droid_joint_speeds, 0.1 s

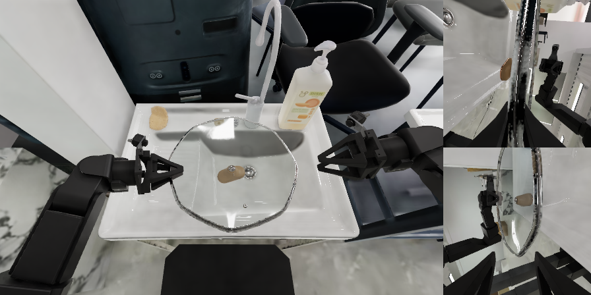R joints 0 47 14 -108 -115 -10 71, 405 -191 188, -2 93 -37, 0 -37 -93, 45. L joints -7 -24 -5 107 100 16 -71, 408 131 137, 17 -95 -27, 13 -25 96, 13. Torso joints 35. Base. Camera 217 26 568, 51 0 -86, 0 -100 0

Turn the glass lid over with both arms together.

[0.00, -0.01, 0.01, 0.00, 0.00, 0.00, 0.00, 0.54, 0.07, -0.27, -0.13, 0.00, 0.13, -0.06, 0.15, 1.00, 0.000, 0.000, 0.000, 0.00]
